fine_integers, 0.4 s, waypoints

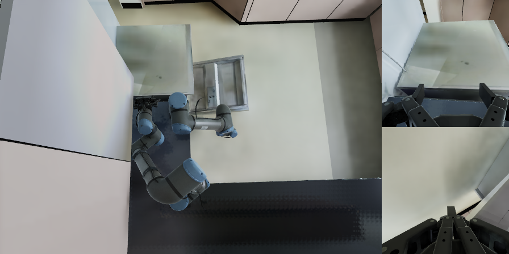R -396 -434 172, 29 -77 -56, 88 -1 47, 0. L 200 -323 1075, 13 -77 -62, -99 -10 -9, 87. Camera -76 141 2418, 0 -20 -98, -100 2 0
-39569,-43425,17176,17254,13474,-3401,10,20010,-32266,107520,17746,-16726,9387,8700

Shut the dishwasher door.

-40495,-43649,18106,17178,13539,-3535,10,20014,-32251,107526,17739,-16729,9399,8715
